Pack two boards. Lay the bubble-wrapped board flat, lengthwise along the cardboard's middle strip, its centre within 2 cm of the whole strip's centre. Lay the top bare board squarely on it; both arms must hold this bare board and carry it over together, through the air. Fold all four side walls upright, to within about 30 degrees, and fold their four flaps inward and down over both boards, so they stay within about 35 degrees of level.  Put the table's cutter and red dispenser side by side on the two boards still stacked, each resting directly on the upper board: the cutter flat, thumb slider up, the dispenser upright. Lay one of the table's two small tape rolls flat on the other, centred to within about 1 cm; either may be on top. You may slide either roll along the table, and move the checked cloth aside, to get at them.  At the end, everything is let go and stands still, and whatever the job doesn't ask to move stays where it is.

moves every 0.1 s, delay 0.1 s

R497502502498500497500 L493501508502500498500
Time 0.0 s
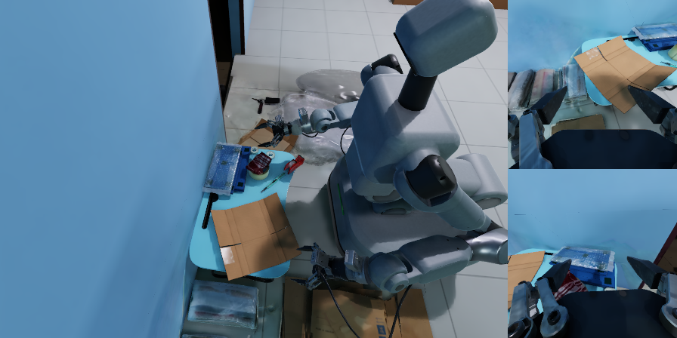C556 R503731450404525488487498599102e664708476 L534732312422559521527501596101e679694317

R495504503495500495500 L486503516504501496500
R490502506493499493491 L474502530506502495490e474508455
R488504508491499491491 L466505537508502493490e463477408
R485503511490499490485 L464508545509503491485
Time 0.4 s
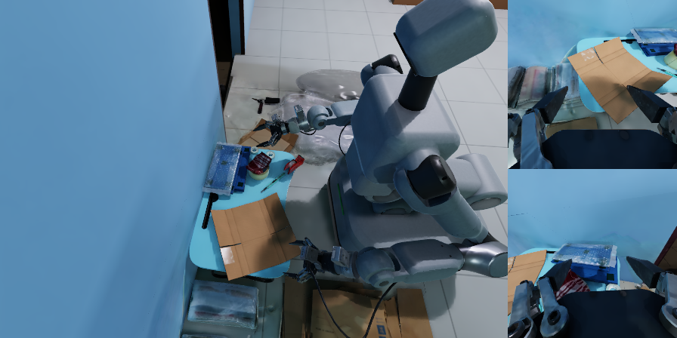C556 R501733451408535484487511598095e659711478 L523732321426561527527490596094e667693301

R484507511489499487490e470511517 L466515547509504488491e422469403
R483507513489500487486e466509523 L464513546509504488487e412484431
R483507513489499488491 L461512542508503489491
R483508512489499487487 L459510542508502490488
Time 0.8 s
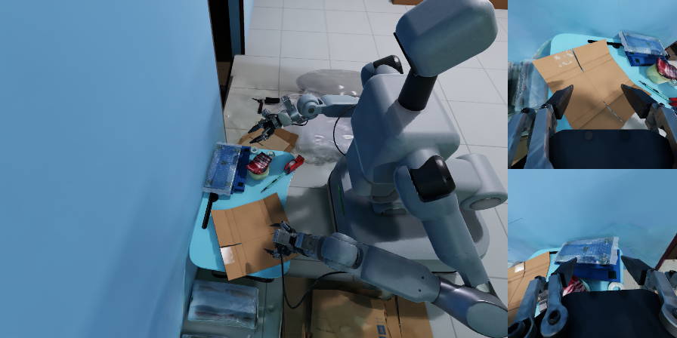C556 R496737454415547475488529595081e649713484 L511737339437568538527473592081e641686272

R483508514489500487491e461478561 L458508543509502491492e419508488
R484510514490499487487e461469563 L458508542509502491488e422506496
R485513513490498486491 L457509540509502490491
R484512514490499486487 L456509541509502490487
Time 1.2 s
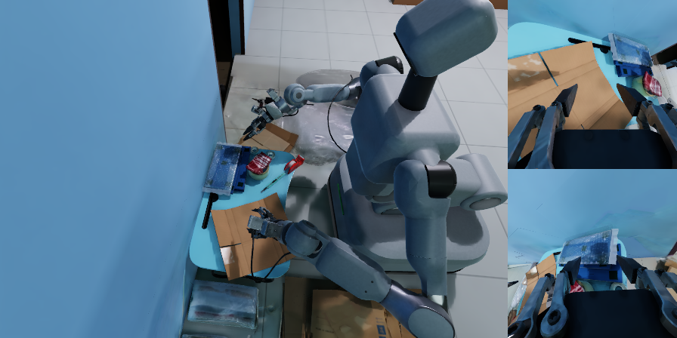C556 R489740458427558462495550586065e632704505 L494741360450570552524454585065e606691269

R483511514489500486491e461465540 L456509541509501490491e432503516
R485512513489499486489e461461537 L457510540509501490489
R485513515491499487493 L456510539509501490493
R488511512492500489494 L460509536508501491494e444491523
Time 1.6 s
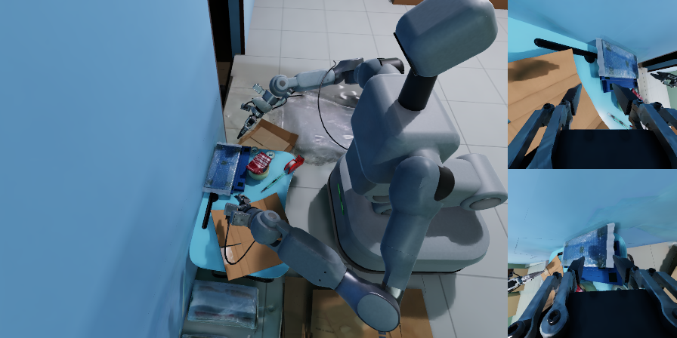C556 R483744462440563451505564576053e617691519 L477744380463567564518438576052e580693277

R489509511493500491500e471468519 L463509531506501492500
R493507508495499494500e478472515 L473508520504500494500
R495506509498500496500 L481507512503499496500
R498504503 L491505504
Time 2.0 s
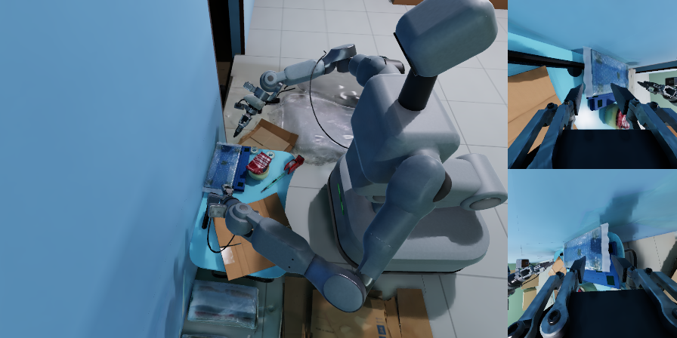C556 R480746465446564445510569571050e609682525 L467745390469565569513431571050e565691285

R499501501e496495502 L497503501e494493499
Re497494502 L499501499e497493497
L499501497
L499501497
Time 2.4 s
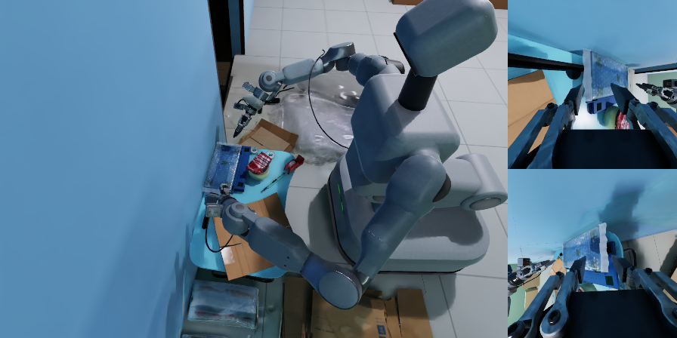C556 R480746465447565445511570571050e607681525 L466746391469565570512430570050e563689286

L500502497
L500501498
hold
hold
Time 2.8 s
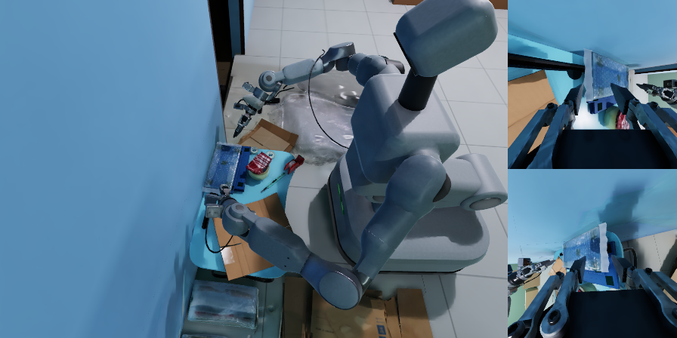C556 R480746465447564445511570571050e606682525 L466746390469565569512430571050e562689286

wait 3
R494509497 L496510506
R489517495 L493517511
R492516494e486502498 L495516511e488495507
R493512496e486494501 L496513508e487489503
R493510497 L494511506
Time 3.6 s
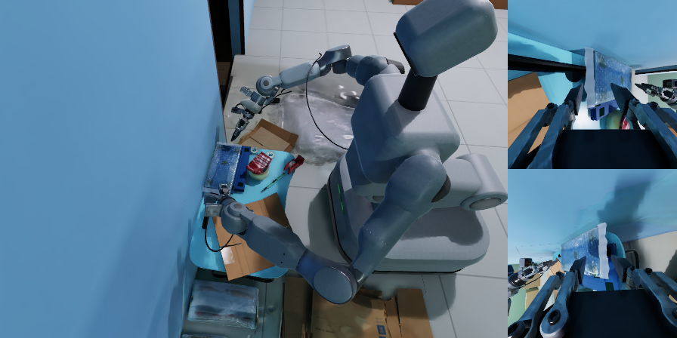C556 R476751463447564445511570570050e603683524 L463752394469565569512430571050e560689289

R494509495 L495510507
R497506497e490493502 L498505506
R497504498e490488504 L498504504e490486500
R497505498 L498504505e487483500
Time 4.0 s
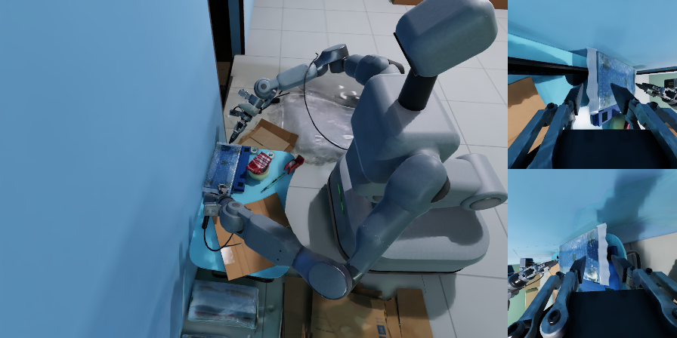C556 R474754462447564445511570571050e600682524 L462755397469564570512430570050e557687290

R497505496 L498505502
R498505496 L497504503
R498504498e491490503 L498503504
R499501500501499499479e491485505 L499499502500500500479e492488499
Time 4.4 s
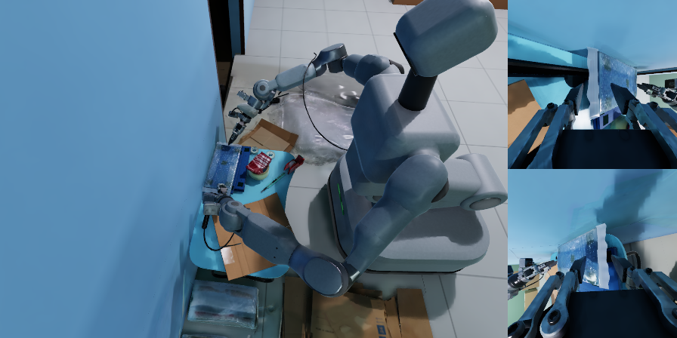C556 R473755460447564444511571570050e598681524 L462756398469565569512430571050e554683290

R501499504501499499479 L499498499500500500479e492484497
R501498503500500500460 L499497497499501501460
R502499501500500500467 L500498499499501500468
R501500499500500500480e497493503 L500498500500500500481
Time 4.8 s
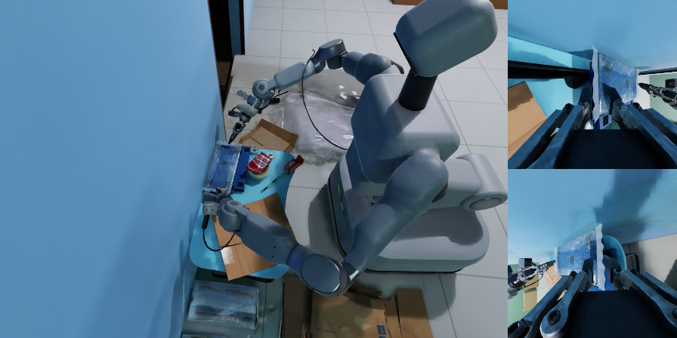C556 R473755462447565445511570571004e596677525 L461756397469565569512431571004e552680290

Re497493502 Le498495499
Le498495499
hold
hold
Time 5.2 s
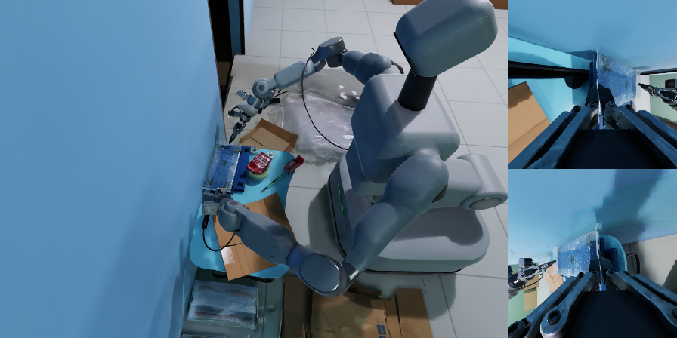C556 R473755461447564445511570571004e596675526 L461756397469565569512431571004e552679289

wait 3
R501489500 L501488501
R501477500 L501476501
R499465497 L500465498
R498459493500498501497 L501461494
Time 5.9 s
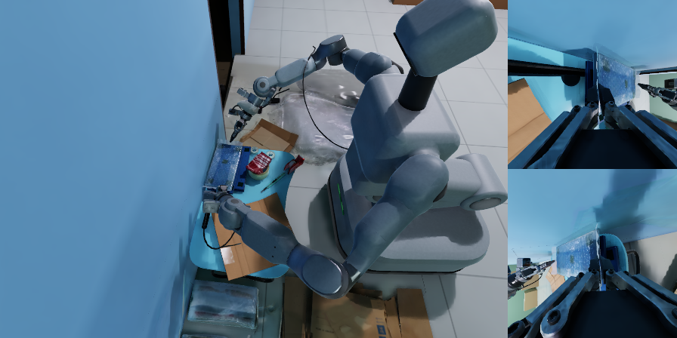C556 R474748461448565445513569571004e596673527 L462748397470566569511431571004e553676286

R502471478500495501497 L511473478500496501497e516481474
R505483466500494501497e491494500 L521485465500493501497e529482466
R511495452499492501497e487501497 L532500451499492500497
R513500447500490501497 L537503447500491500497
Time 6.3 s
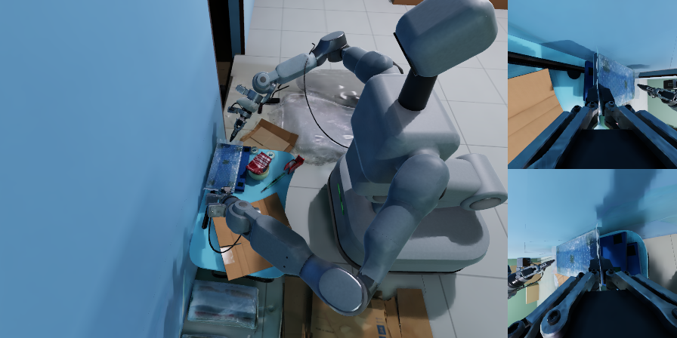C556 R477741448452565441506570571004e593672527 L469741383463565566506430572004e564669274

R514503444500490500497 L540505444500491499497
R514501444500490500497 L539505445500491500497
R513501444500490501497 L539505446500491500497
R513501443500490501497e476510487 L540506446499490499497
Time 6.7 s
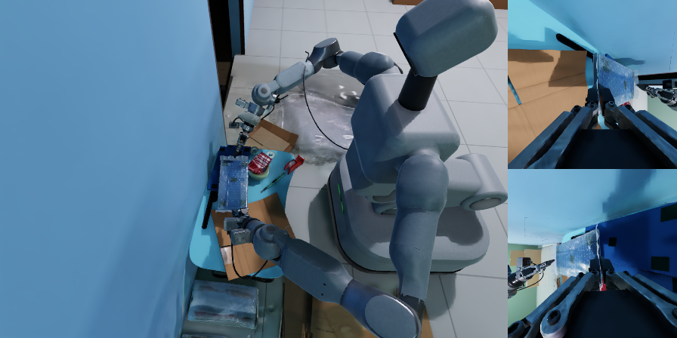C556 R483743425461565435496570572004e586677523 L484742359454565561496430571004e585661261

R513502443500490500497e473508485 L539505447499490499497e554474484
R513501443500490500497 L539505447500491500497e552471488
R513501442500490501497 L538505447500491500497
R513501442500490501497 L538506447500490499497
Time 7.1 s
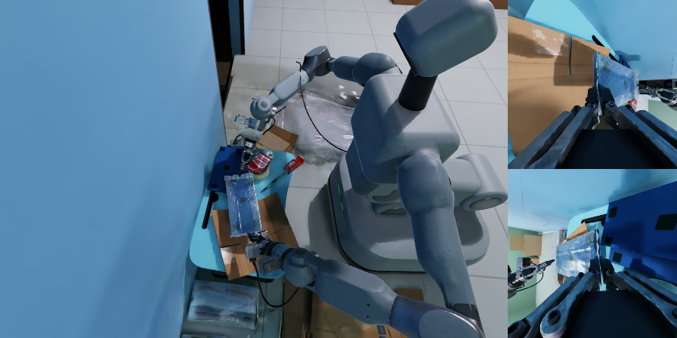C556 R488744401471565430486569571004e576682515 L499743337446565554486430570004e605649255

R512508448499491500497e472507478 L534514453500491499497
R511516454499492500497e474504479 L530521459499493499497
R508526471500495500497 L520528474500496499497
R505528482 L512532484
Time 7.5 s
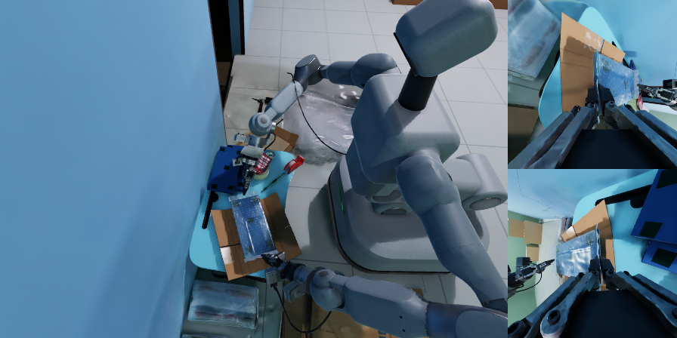C556 R493750383478565427478570568004e567687508 L510750320441565548479431569004e614640254

R503525493 L506528493
R502520495e493497496 L504523495
R499509498e492493499 L501512497
R498501499 L501505499
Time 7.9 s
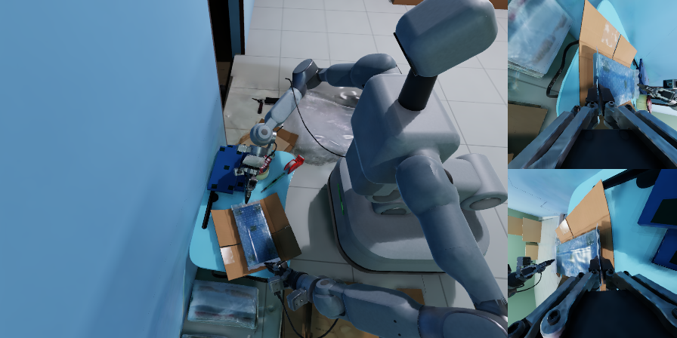C556 R494760381479565427478570568004e566688505 L512759318441565548479430569004e612642254

R497497499
R498497499
R498497499
R498498499
R498498499
R498499499
R499499500
hold
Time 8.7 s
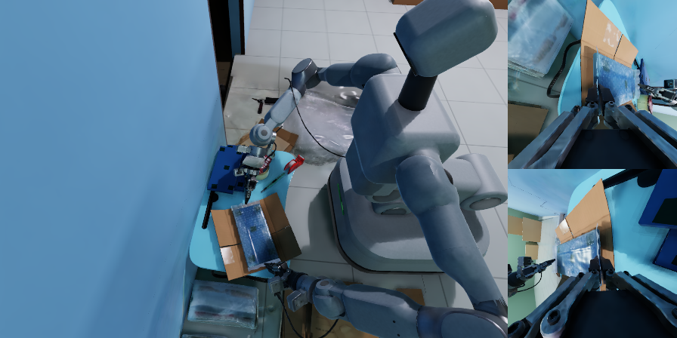C556 R494759381479565427478570568004e565688505 L512759318441565548478430569004e612643254

hold
R499502500 L501503501500499500497
R499504500500499500497 L502505501
R499505500 L502505501
R500506500e491490499 L502504501500499500497
R500506500501499500497e490488500 L502504501
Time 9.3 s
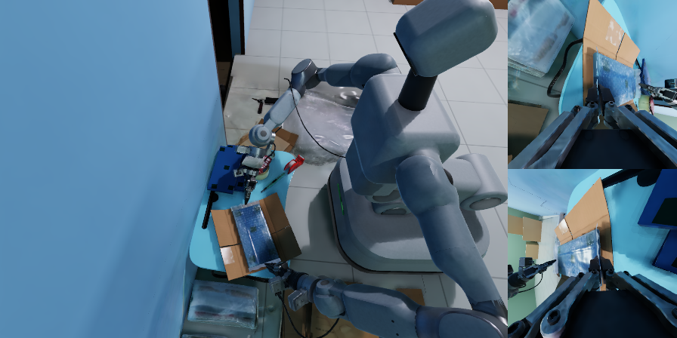C556 R493760380479564426478570568004e564687504 L513761318440565547478431568004e611644254

R500506501 L502504502500499500497
R500505501 L500502501
R501503501
hold
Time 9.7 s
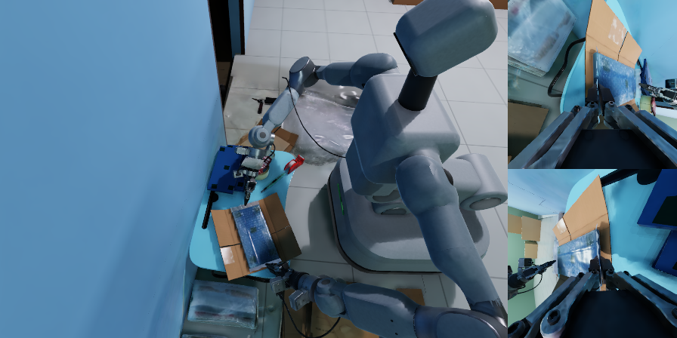C556 R493761381480565427477570568004e562685504 L513762318440565546477431568004e611644254

hold
R502499501 L500498500
R503498501 L500497500
R502500501 L500498500
R501502500e495493501 L499501499
Re495493501
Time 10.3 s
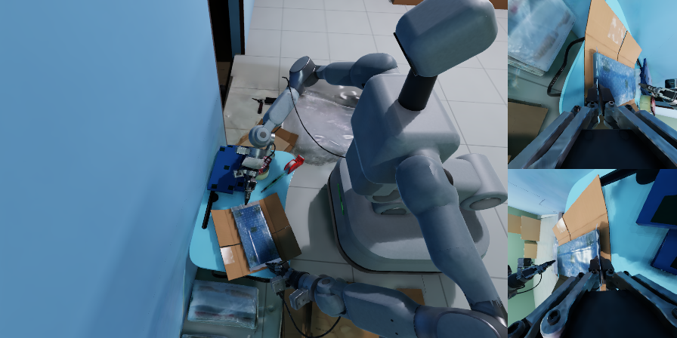C556 R494761381480565427477570568004e562685504 L513762318440565546477431568004e611644254

hold
hold
hold
R501500500500500500514 L499499499500500500514
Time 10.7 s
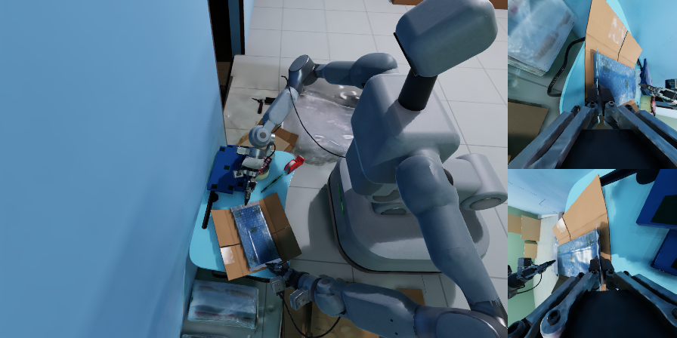C556 R494762381480565427477569568004e561683504 L513762318440565546477431568004e611644254

R501500500500500500511 L499499499500500500511
R501500500500500500508 L499499499500500500508
L500500499
hold
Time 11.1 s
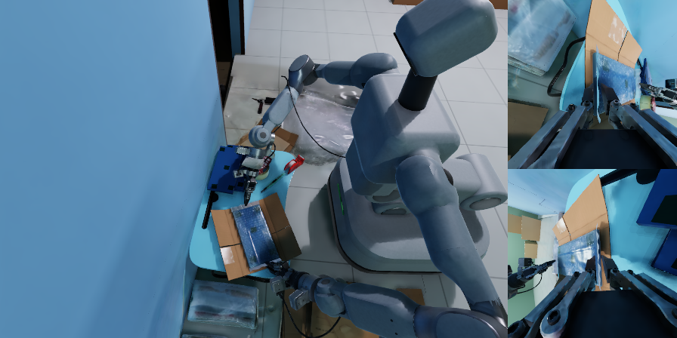C556 R494761381480565427477570568014e561682506 L513762318440565546477431568013e612643254

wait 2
R502494507 L507491494
R504487513 L515483488
R500481525500502500500 L513480496
R497475532500504501500 L508481508
R493476541500507502500 L493484528501503500500
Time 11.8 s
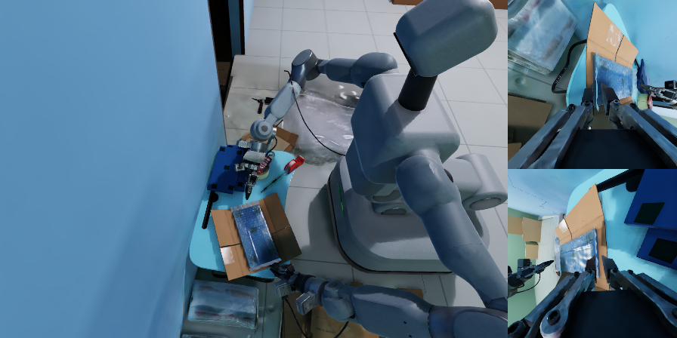C556 R494755391477565428480569569014e566678512 L518755316440566546476431568013e614639255

R492476543500509502500 L479488541500506501500
R491480546500510502500e525477524 L468491554500508502500
R491483546500510502500 L464495557500509502500
R491490548501510501500 L462496558500510502500
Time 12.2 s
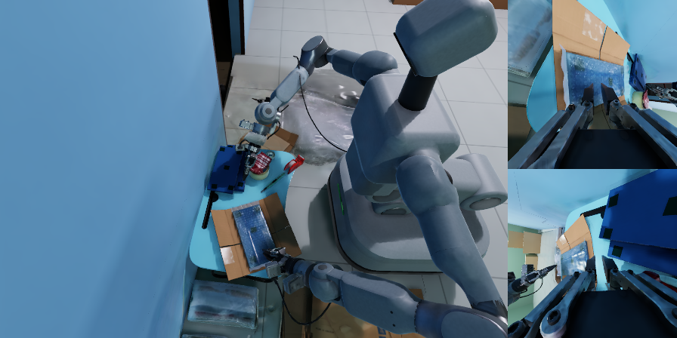C556 R491748410465565432488569572014e577669522 L507753335445566551484431571013e607648255

R491494549501510501500 L461496554500509502500
R490497550501510502500 L460496553500509503500
R491501550500510502500 L461497553499509503500e462546517
R491504550500510501500 L461498552499509502500e462546522
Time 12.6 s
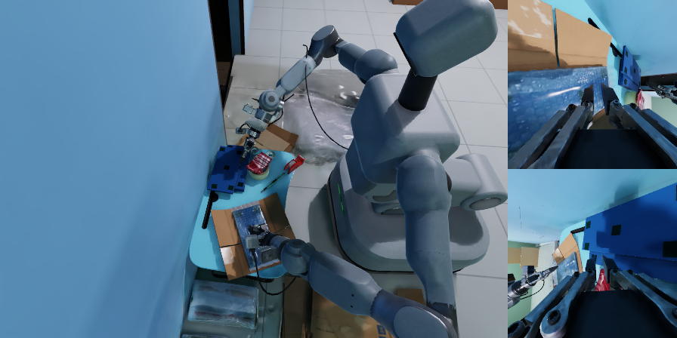C556 R487746430454564438497568573014e587663528 L492752358451565558496432573013e591664260

R490507552501511501500 L461499552500508501500
R489509551501511501500 L461500550499508502500
R490512549501510501500e517499504 L459497550499508502500
R492512542501508501500e513501503 L464498544499507501500
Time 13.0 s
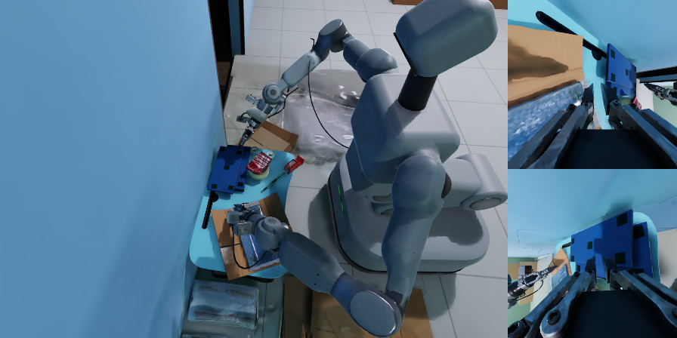C556 R483749451445564446507568573014e594659531 L478752381458565564506432573013e574678271

R493510535501507501500 L469499537499506502500e467517531
R495506523501505501505 L480502522499504501500e479510521
R497504515500503500505 L487501514
R498502507 L492501504
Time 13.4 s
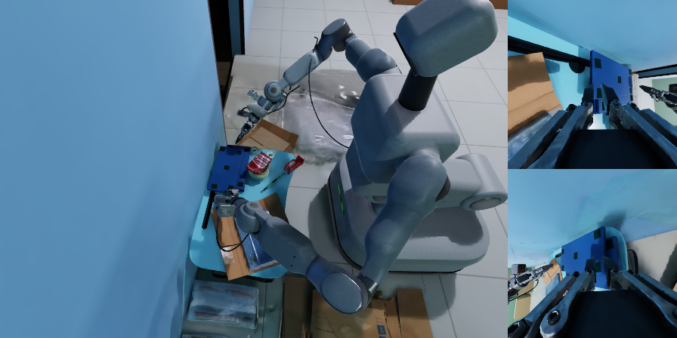C556 R481752460441563451511567573017e597659531 L468751392460564566512433573013e564684281

R499502504 L499502503
hold
hold
hold
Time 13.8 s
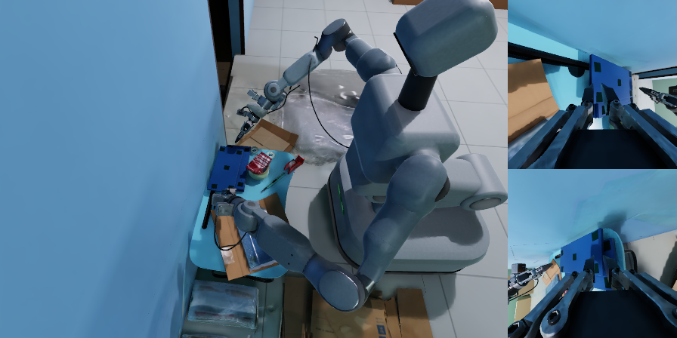C556 R481752462441564451512567573018e596660531 L468752393461565566512433573013e562685283

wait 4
R495507497 L496507505
R490514495 L492514509
R488516494 L491518511
R489515496 L491517508500500500500
R493511498 L494512504
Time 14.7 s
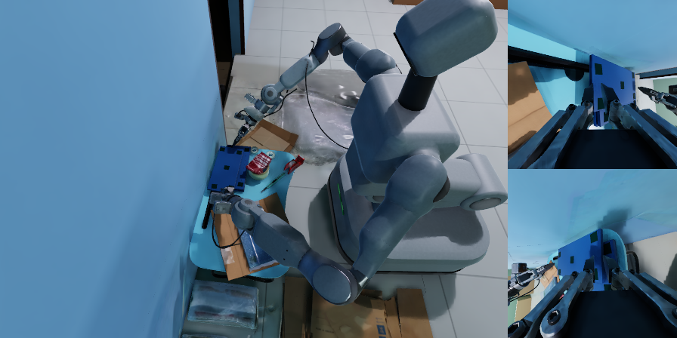C556 R477757459441563451512568573018e593663529 L465757398461564566513433573013e559686287

R496507496 L498508504e493497504
R497505494 L500506507e493497504
R499504495 L501503506
R500502495 L502501505
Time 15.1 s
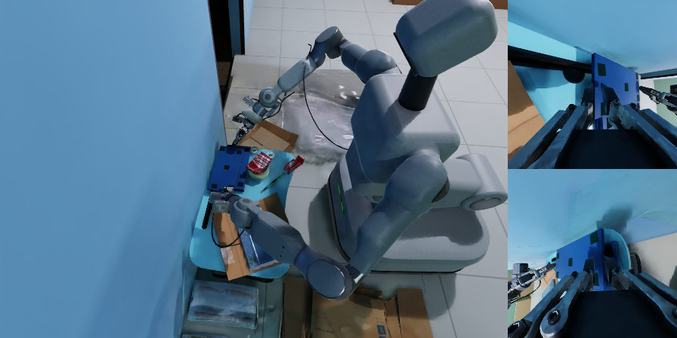C556 R475759458440563451512568573018e591666528 L464760399461565566513433573013e557686289

R501501492 L504500507
R502500490 L505499509
R502499491 L506499508
R502499489 L507499510
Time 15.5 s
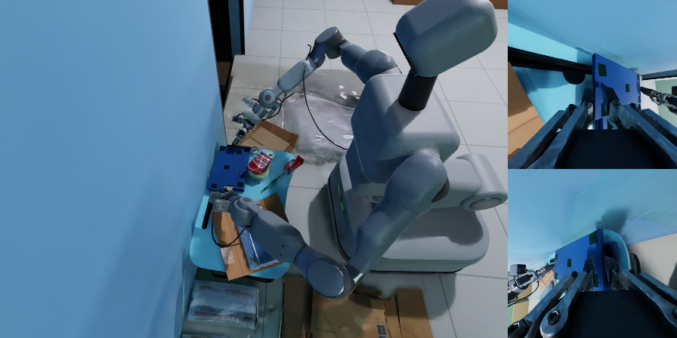C556 R475759458440564452513567573019e591666528 L464760399460565564512434574014e557686289

R503499487 L508498511e496496501
R503499485 L509498513e496496501
R503498483 L510498514
R503498483499499500491 L510498514502503499495
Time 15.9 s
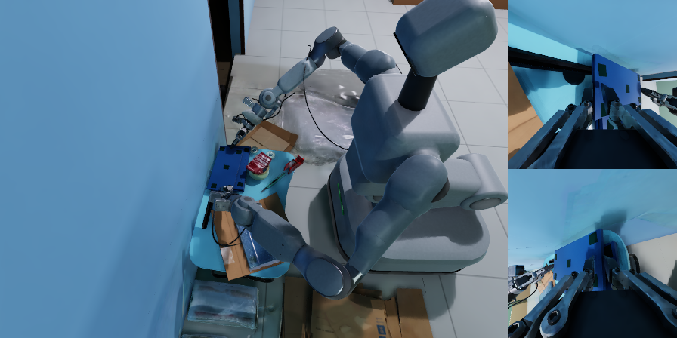C556 R475760458439565454513566574019e591666528 L464760399459565564511435575014e556685289

R503498483499498500491 L510498513502503499495
R504498483498497500493 L510498513502503499500
R504498482497497500495 L510497514502502499500
R504497482497497500495 L510497514502502499500
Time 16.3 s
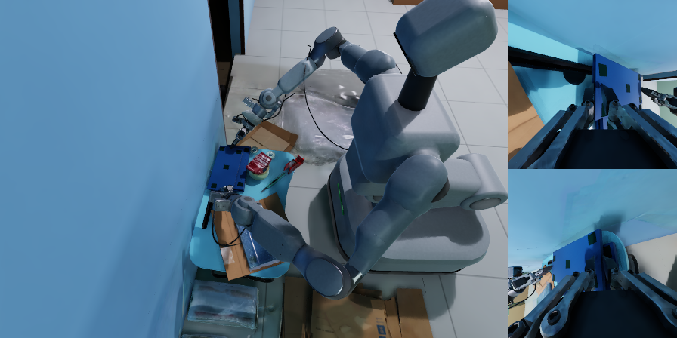C556 R474760458439565455514565575015e591666528 L464760399459566563511435575012e556685289

R504497482497497500495 L510497514502503499500
R504497482497497500505 L510497514502503500500
R504497482497497500500 L510497514502503500500
R504497482498497500500 L510497514503503499500
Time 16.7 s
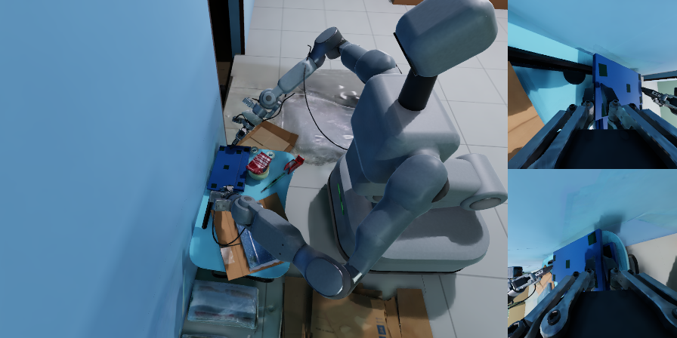C556 R474760458439565455514565575015e591666528 L464760399459566563512435575012e556685289

R504497482498497500500 L510497514503502499500
R504498482497497500500 L510497514502502499500
R504498482497497500500 L510497514502503499500
R504497482498497500500 L510497514503503499500
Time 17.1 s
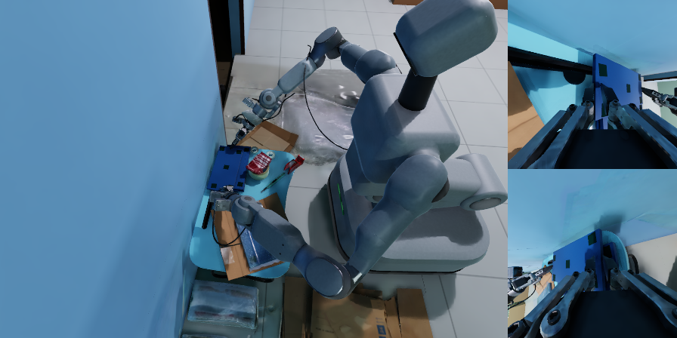C556 R474760458439565455514565574015e591666528 L464760399459566563512435575012e556685289

R504497482498497500500 L510497514503503499500
R504498482498497500500 L510497514502503499500
R504498482497497500500 L510497514502502499500
R504485482497497500500 L509485514502502499500
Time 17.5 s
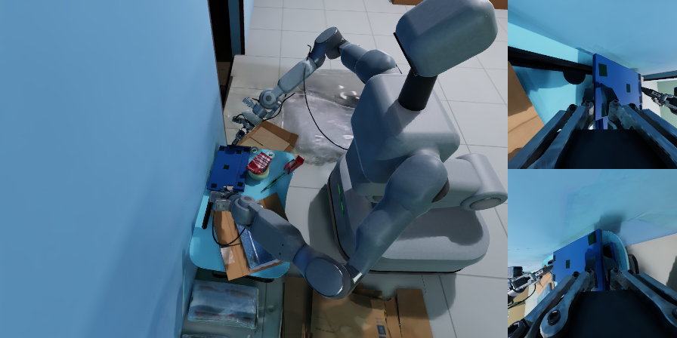C556 R474760458439565455514565575015e591665528 L464760399459566563512435575012e556684288

R504473482498497500500 L509473514503503499500
R503458480498497501500 L509458512503503500500
R501450477497497501500 L508451509503501501500
R506461463497494501500 L518461495503499501500
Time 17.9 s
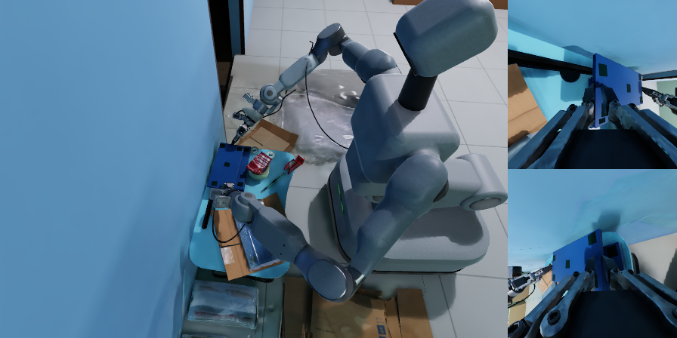C556 R476749457440566455515565575015e592663529 L465749398459567562510435576012e559681284

R510474449497491502500 L527474480503497501500
R517488434497488501500 L537488465503494500500
R518494428498486500500 L543494459503492500500e552492463
R520497424497486500500e481526487 L546498456502492499500e556489465
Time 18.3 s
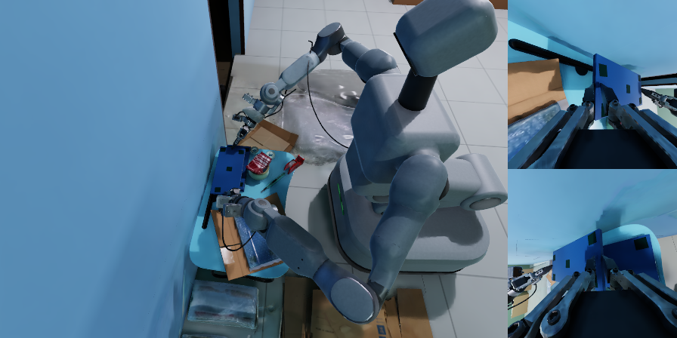C556 R479745439445566448506565576014e589664528 L475745379451566557502435576012e572674271

R520497425497486500500e481528485 L545497458503493499500
R522497425497486500500 L543496459503493500500
R522496424497486500500 L543497459503492500500
R523496424497487500500 L544498460503492500500
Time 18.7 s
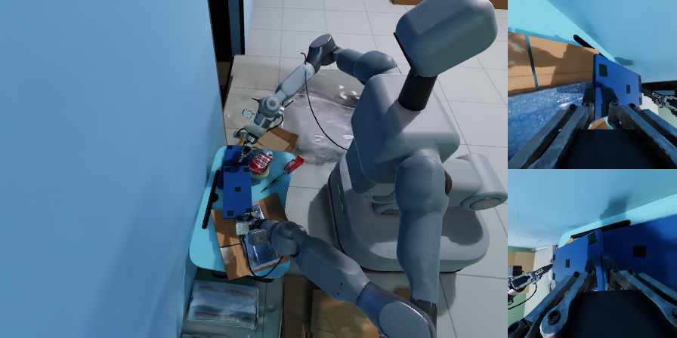C556 R485746414454566440494565576014e580674522 L489745354443566549490435575012e594663259

R524496424497486500500 L544499460503492500500
R525497424498486500500e474528471 L543500461503493499500
R524499425498486500500e474529467 L542501462503493499500
R522508437496489499500 L533510473503495500500
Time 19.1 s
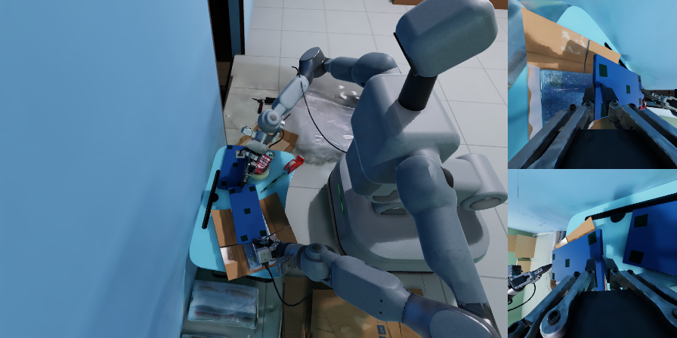C556 R491747388464566434481564574014e571683512 L504747330436566540479435573012e609647255

R520518450497492499500 L526520485503497500500
R518522466497495499500 L515520498
R517518474497496498500 L507517504
R514508483497497498500 L501506512503502501500
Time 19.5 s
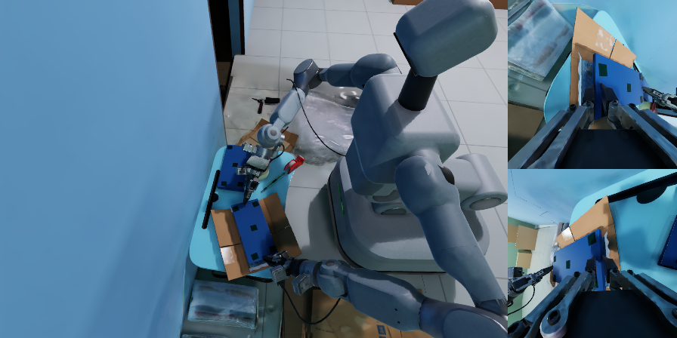C556 R493756379467566432478565573013e566689505 L511757322435566537475435572012e612642254

R512499484497497499500 L500498513502502501500
R511495485497497500500 L499494515503502502500
R511495485497497499500 L499494515503502501500
R512495485497497499500 L500494515503502501500
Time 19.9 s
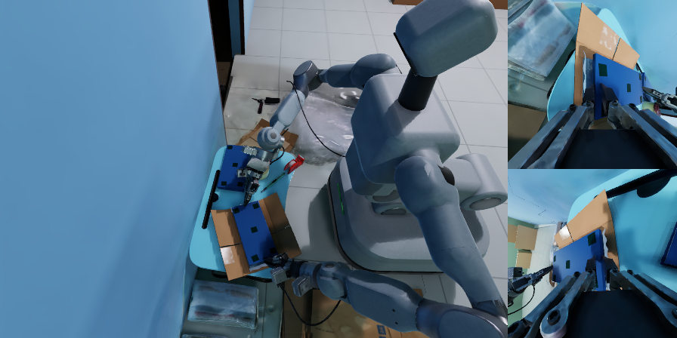C556 R493757378467565432478565573013e566690504 L511758321435566537475435572012e611643254

R512495485498497499500 L500494515503502501500
R512495485498497499500 L499493515503502501500
R512494485497497499500 L499493515503502501500
R512494485497497499500 L499493515503502501500
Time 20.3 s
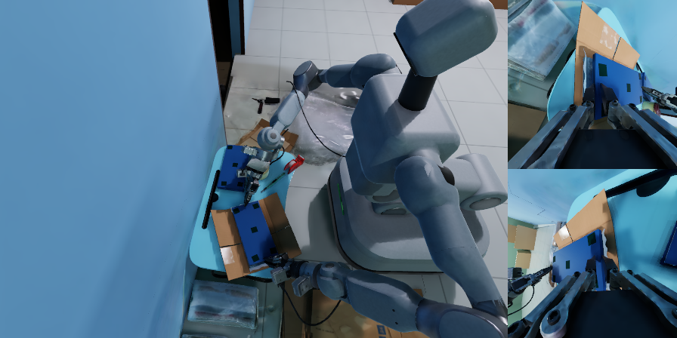C556 R493758378467566432478565573013e566690504 L512758321435567537475435572012e611643254

R512494485497497499500 L499493515503502502500
R513497485497497499500 L499497514503503502500
R514501484497497499500 L500501514503503501500
R515504484497498499500 L502503513503503501500
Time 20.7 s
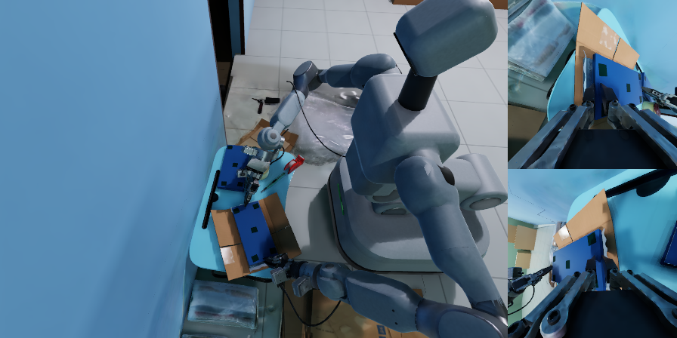C556 R493759378467566432478565573013e567691504 L511759321435566537475435572012e611644254

R515504484497498499500 L502503513502503501500
R511502487497497499514 L501502510502503501507
R507499490497497499506 L500499509503502501507
R505499493498497499500 L500498507503502501500
